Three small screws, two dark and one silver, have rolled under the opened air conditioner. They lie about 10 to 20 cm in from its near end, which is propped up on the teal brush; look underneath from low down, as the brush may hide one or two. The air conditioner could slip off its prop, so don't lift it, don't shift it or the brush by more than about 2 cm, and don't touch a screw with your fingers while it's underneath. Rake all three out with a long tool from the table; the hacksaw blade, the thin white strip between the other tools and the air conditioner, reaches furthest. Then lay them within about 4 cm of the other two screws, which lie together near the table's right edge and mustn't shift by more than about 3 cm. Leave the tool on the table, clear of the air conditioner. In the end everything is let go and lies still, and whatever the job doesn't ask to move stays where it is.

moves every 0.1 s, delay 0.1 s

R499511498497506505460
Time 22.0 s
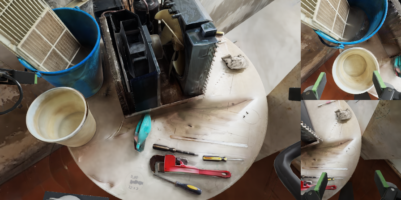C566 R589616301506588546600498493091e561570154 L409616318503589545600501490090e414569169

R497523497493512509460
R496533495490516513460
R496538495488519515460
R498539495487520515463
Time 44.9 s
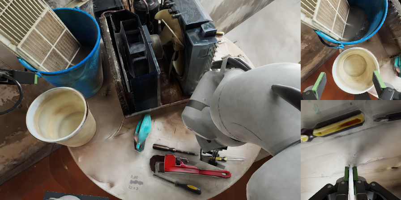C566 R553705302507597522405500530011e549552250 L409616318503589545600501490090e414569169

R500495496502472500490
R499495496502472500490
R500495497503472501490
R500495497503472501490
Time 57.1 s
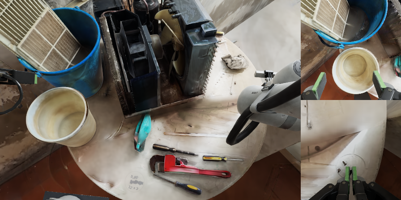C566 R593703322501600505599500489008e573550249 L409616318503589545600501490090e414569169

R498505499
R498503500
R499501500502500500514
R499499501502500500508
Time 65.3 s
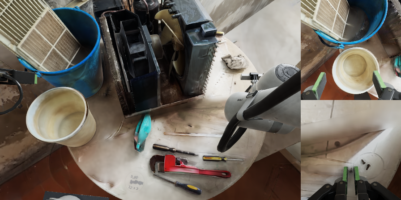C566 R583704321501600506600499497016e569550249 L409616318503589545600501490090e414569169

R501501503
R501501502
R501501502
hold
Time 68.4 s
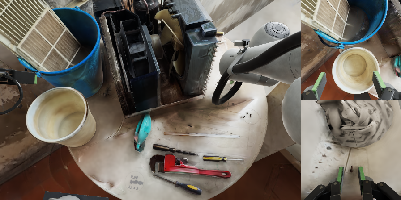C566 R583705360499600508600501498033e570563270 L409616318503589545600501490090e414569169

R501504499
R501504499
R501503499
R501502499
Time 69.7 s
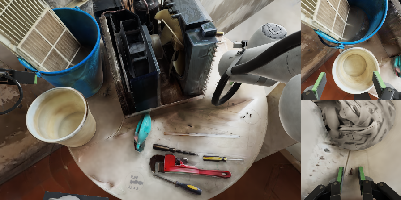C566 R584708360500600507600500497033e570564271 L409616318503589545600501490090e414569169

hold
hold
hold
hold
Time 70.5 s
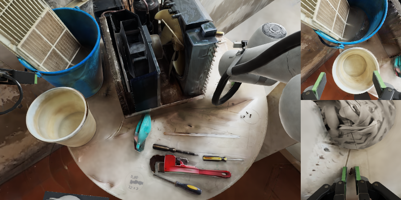C566 R584708360500600506600500497014e570564271 L409616318503589545600501490090e414569169

R500499499500500500492
R500499499500500500494
R500499499500500500494
R500499499500500500494
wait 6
R500485499
R500471499
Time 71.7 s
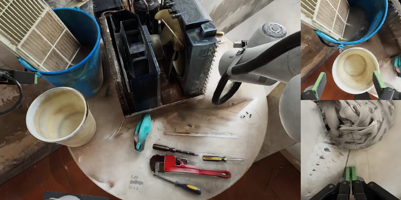C566 R584707360500600506600500497006e570564270 L409616318503589545600501490090e414569169

R501470484
R502475469
R503485465
R503491456
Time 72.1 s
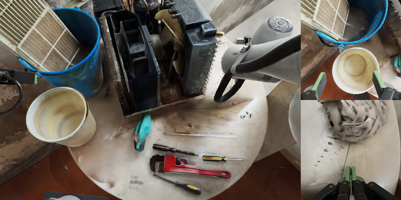C566 R584700357500600506600500497006e570560265 L409616318503589545600501490090e414569169

R503493454
R503494462
R504493460503499499494
R504492458504499499494
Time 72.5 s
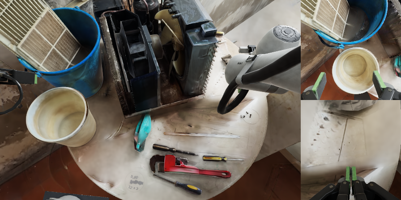C566 R584698345500600503600501497006e570554258 L409616318503589545600501490090e414569169

R504493465504499499494
R505491462504499499494
R505490459504499499494
R505491466504499499494
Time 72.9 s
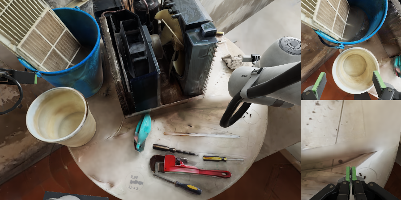C566 R584697333500600503600500496006e570550250 L409616318503589545600501490090e414569169

R505501477504499499494
R504511490504499500494
R504519498504499499494
R504523502503499499494
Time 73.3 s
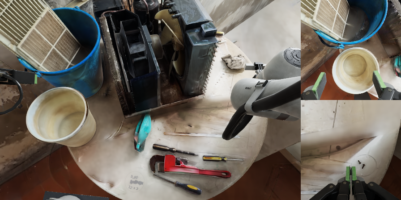C566 R585696325500600504600500497006e571548245 L409616318503589545600501490090e414569169

R504523505503499500494
R503522507503499500494
R503518508503499500494
R502515508503499500494
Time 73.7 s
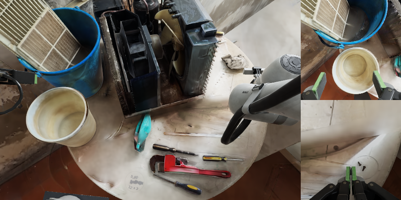C566 R585701324500600504600500497006e571549248 L409616318503589545600501490090e414569169

R502511509503500500514
R503508509503500500510
R503506510504500500510
R503505510504500500500
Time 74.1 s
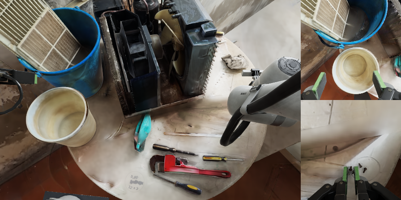C566 R585703324501600504600499498016e571550250 L409616318503589545600501490090e414569169

R503505510503500501500
R503505509503500501500
R503505507
R502504506
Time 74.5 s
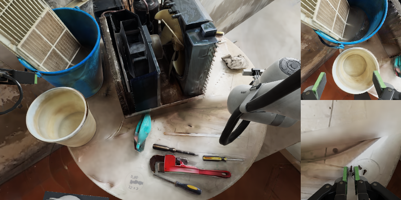C566 R585704325500600506600500497016e571551251 L409616318503589545600501490090e414569169

R501503504
R500501502
hold
hold
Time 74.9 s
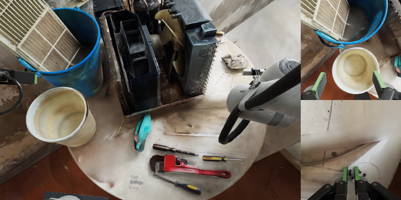C566 R586705326500600507600500498016e571551252 L409616318503589545600501490090e414569169

R500490500
R499482499
R496464493500500500524
R492448485499500500524
R488434477498500500522
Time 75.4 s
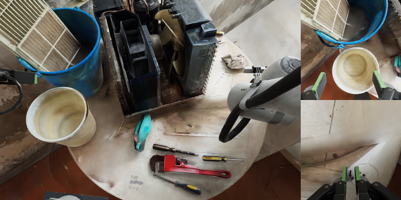C566 R586702328500600508600500498024e571550249 L409616318503589545600501490090e414569169

R486427469498501499512
R488444470
R491464473
R495484477
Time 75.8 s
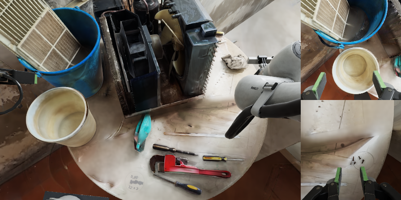C566 R583684326500600508600501498041e570545234 L409616318503589545600501490090e414569169

R497496481
R498500485497501499500
R499499489
R499497494
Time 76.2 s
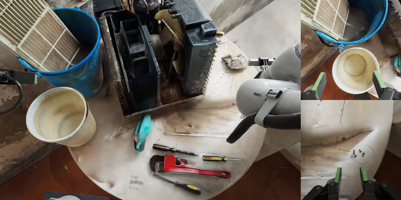C566 R582683322500600507600500498041e570543228 L409616318503589545600501490090e414569169

R500496497
R500497499
hold
hold
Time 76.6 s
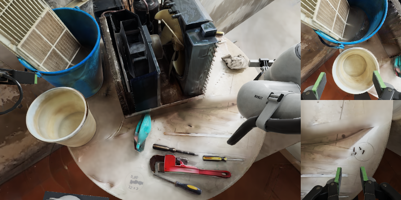C566 R582682321500600507600500497041e570543227 L409616318503589545600501490090e414569169

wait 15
R500499502
R500499502
R500499502
R500499502
R500499502
R500499502
hold
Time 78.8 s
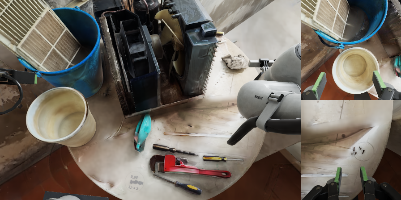C566 R582682320500600506600500497041e570543226 L409616318503589545600501490090e414569169

hold
hold
hold
hold
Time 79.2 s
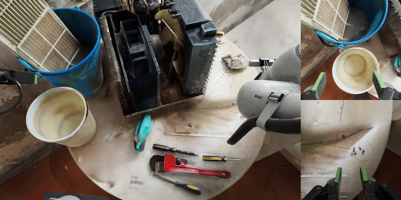C566 R582682321500600507600500497041e570543226 L409616318503589545600501490090e414569169

hold
hold
hold
hold
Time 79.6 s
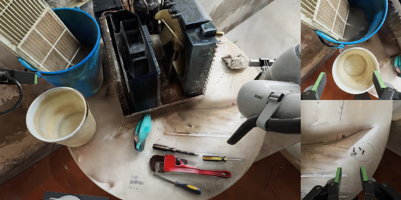C566 R582682321500600507600500497041e570543226 L409616318503589545600501490090e414569169

done
